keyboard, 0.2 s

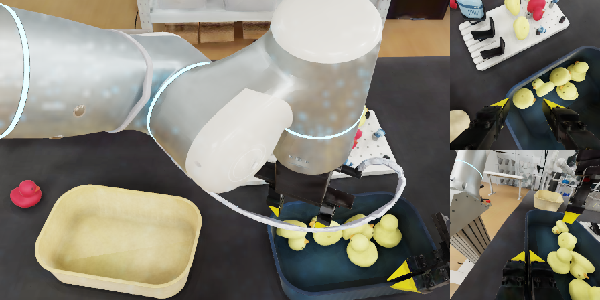R 241 628 307, -77 64 -4, -13 -10 99, 5. L 106 603 403, 5 99 12, 91 0 -41, 56. Camera 683, -1 75 67, 100 1 0

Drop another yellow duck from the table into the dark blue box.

R> x5 L> a2 r8 w7
